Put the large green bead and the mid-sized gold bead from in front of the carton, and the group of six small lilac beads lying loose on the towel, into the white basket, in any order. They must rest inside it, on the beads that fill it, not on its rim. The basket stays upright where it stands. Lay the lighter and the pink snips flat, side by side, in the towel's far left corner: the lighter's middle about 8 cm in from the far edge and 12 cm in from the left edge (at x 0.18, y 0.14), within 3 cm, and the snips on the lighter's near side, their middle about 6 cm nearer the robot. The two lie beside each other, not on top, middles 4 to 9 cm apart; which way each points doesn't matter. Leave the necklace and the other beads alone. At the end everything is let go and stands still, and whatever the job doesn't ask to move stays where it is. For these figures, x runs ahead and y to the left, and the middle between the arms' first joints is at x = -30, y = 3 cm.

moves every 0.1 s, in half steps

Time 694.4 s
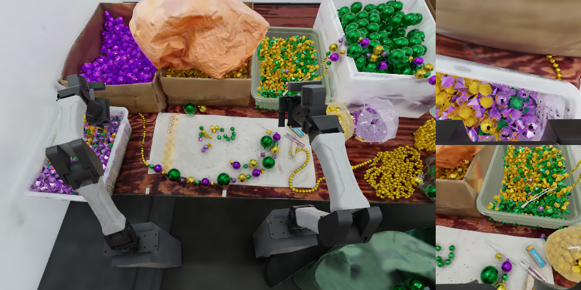C562 R560681373495567574600502505073 L382710387496594535600500510030

hold
hold
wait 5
L500476500
L503452499
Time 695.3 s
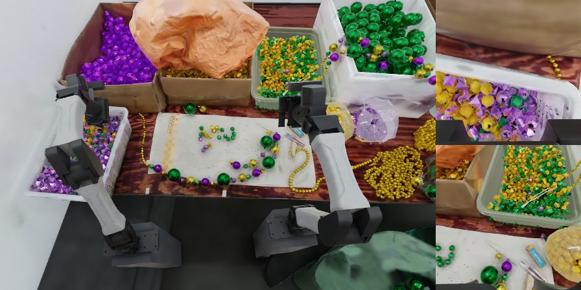C562 R560681373495567574600502505073 L382708387496593536599500510030

L531418498498504499500
L561406493496508498500
L614436476490514498500
L663476466482520497500
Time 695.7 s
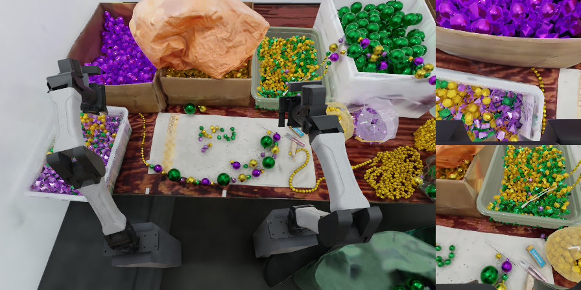C562 R560681373495567574600502505073 L390691389496590542600502505030

L691516456478522495500
L689522457484522498500
L675528464491518501506
L663530479499516502506
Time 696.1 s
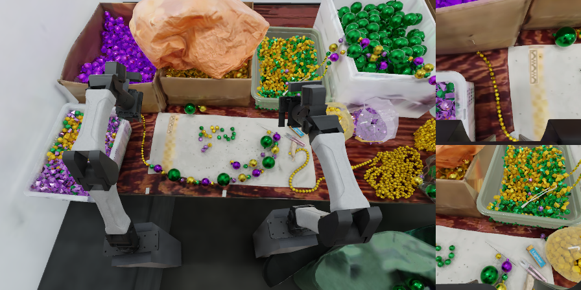C562 R560681373495567574600502505073 L422694382505594533599499487033

L660540490504516502506
L662552496506518500500
L660562501506516500500
L659570503508514501500
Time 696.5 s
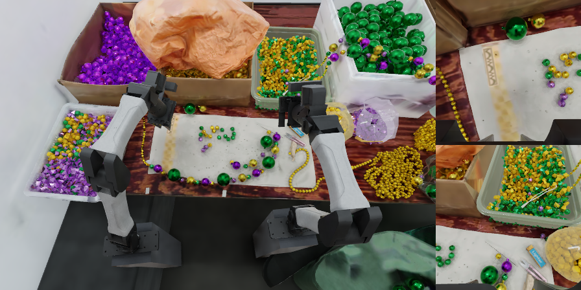C562 R560681373495567574600502505073 L449701378510594532596499473036

L651584511506510500500
L645610515501508503500
L616628518
L592628519498496506500
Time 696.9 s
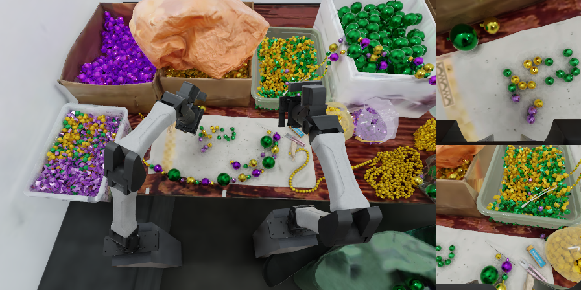C562 R560681373495567574600502505073 L471714378513594532593499464036

L555598523501494503500
L532576522504492502500
L515552517504494502500
L506542511501494503500
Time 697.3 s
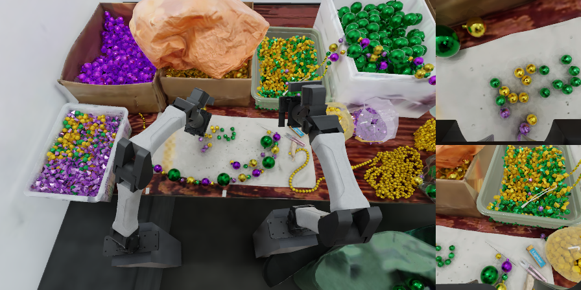C562 R560681373495567574600502505073 L477721380513593534594499465036

L502538505498496504500
L501538503496496505500
L501540498495496507500
L499540497495496507500
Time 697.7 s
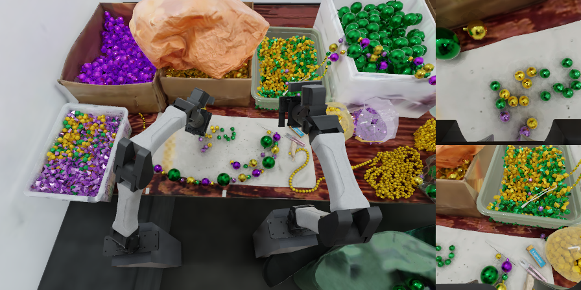C562 R560681373495567574600502505073 L477722381513593535594499466036

L499534497496498505500
L497522497
L501508498
hold
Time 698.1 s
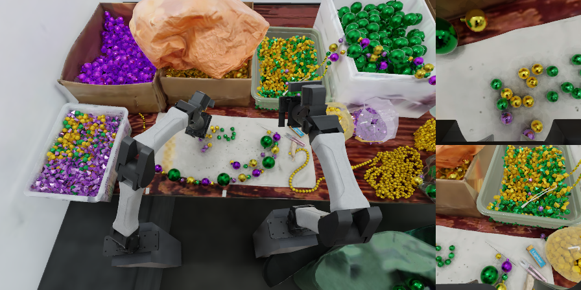C562 R560681373495567574600502505073 L476726381511594533595501467036

L504496502
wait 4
L502516505
L502534510
L503548514
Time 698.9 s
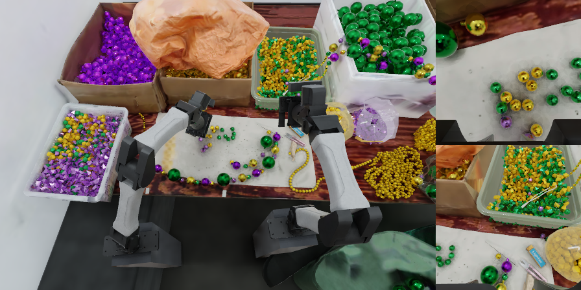C562 R560681373495567574600502505073 L477726382511593534595500468036

L501560513
L500554511
L499542508
L499522508
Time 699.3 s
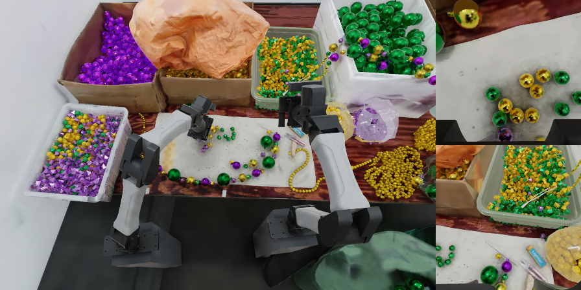C562 R560681373495567574600502505073 L478735383511594533595501468036

L498510506
L498506506
L497506503
L495506502
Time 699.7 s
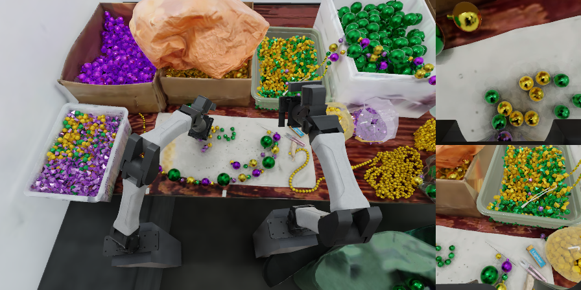C562 R560681373495567574600502505073 L478735383511593534595500468036

L494508500
L496508500
L496506498
L499506497
hold
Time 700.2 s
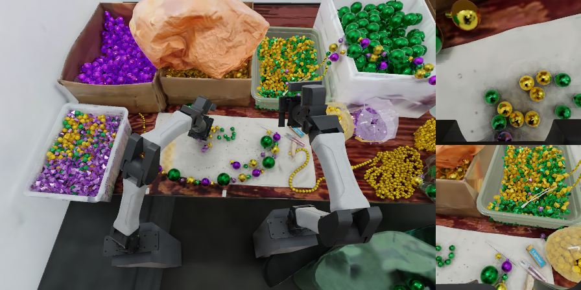C562 R560681373495567574600502505073 L478736383511593534594501467036

hold
hold
L500500500500500500465
L500500500500500500465
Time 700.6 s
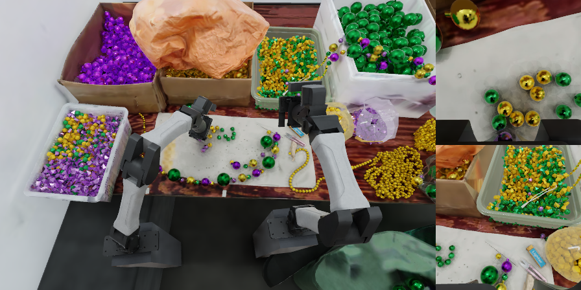C562 R560681373495567574600502505073 L478736383511594534594501467019

L500500500500500500477
L500500500500500500486
L500500500500500500486
L500500500500500500486
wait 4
L498476499
L498452499
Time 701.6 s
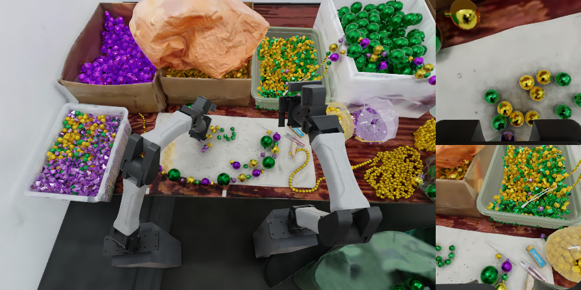C562 R560681373495567574600502505073 L478736383511594533594501467015

L474410494500496500490
L454370490500494500490
L414348482503488499490
L383328473506484496490
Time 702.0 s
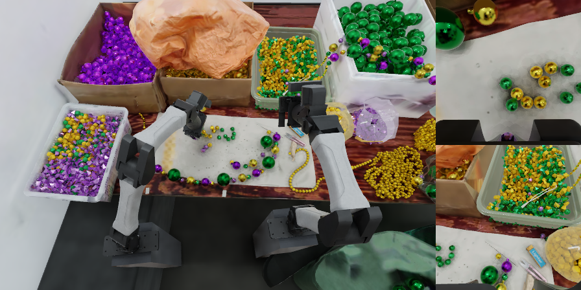C562 R560681373495567574600502505073 L471726381508595530595501470015

L361334464509482495490
L349358451505482498490
L345394440500482500490
L347418437497482501490
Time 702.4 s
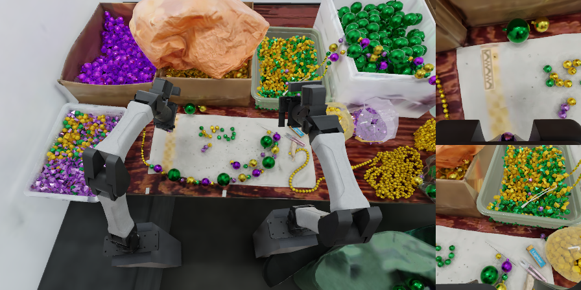C562 R560681373495567574600502505073 L446706378505593536599501483015

L346432434496482500490
L345432436497482501490
L345436436500484500490
L345440436503486499490
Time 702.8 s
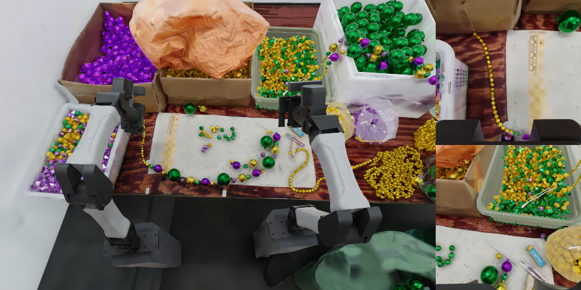C562 R560681373495567574600502505073 L422699371501594534600501495015

L346452434503488499490
L347462435503488499490
L351478436502492501490
L355490438502494501490
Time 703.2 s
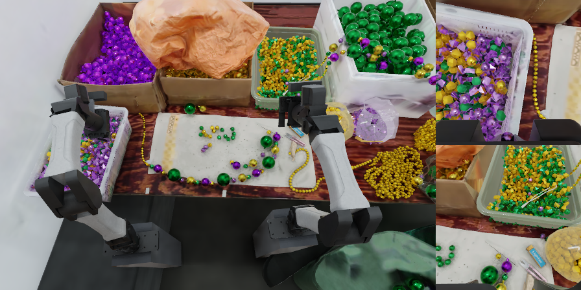C562 R560681373495567574600502505073 L391696362496594534600500510015

L366512442502500501490
L376530449504502500490
L412550468504508500490
L441562486506510500490
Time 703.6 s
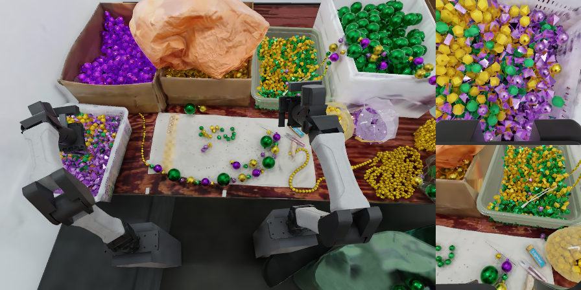C562 R560681373495567574600502505073 L371703352496595532599499515015

L470552505507510503490
L488538514507510503490
L491510518509506504490
L492496518511504505490
